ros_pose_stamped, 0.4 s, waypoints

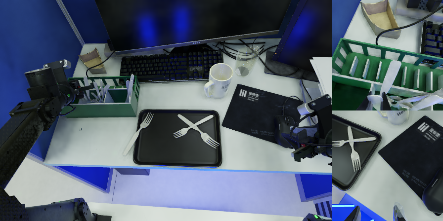R 230 -248 206, 52 47 -72, 51 -84 -19, 30. L 398 387 163, 77 11 -63, 21 -97 8, 9. Camera -2 3 723, 49 11 -87, 7 -99 -9
right_pose: {position: {x: 0.2297, y: -0.2477, z: 0.2063}, orientation: {x: -0.900, y: -0.217, z: -0.330, w: 0.183}}
right_gripper: {position: 0.0301}
left_pose: {position: {x: 0.3984, y: 0.3869, z: 0.1632}, orientation: {x: -0.896, y: -0.115, z: -0.430, w: 0.009}}
left_gripper: {position: 0.0089}

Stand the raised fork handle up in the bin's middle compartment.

right_pose: {position: {x: 0.2189, y: -0.2594, z: 0.2048}, orientation: {x: -0.902, y: -0.103, z: -0.341, w: 0.242}}
right_gripper: {position: 0.0300}
left_pose: {position: {x: 0.3984, y: 0.3869, z: 0.1632}, orientation: {x: -0.895, y: -0.115, z: -0.431, w: 0.009}}
left_gripper: {position: 0.0018}
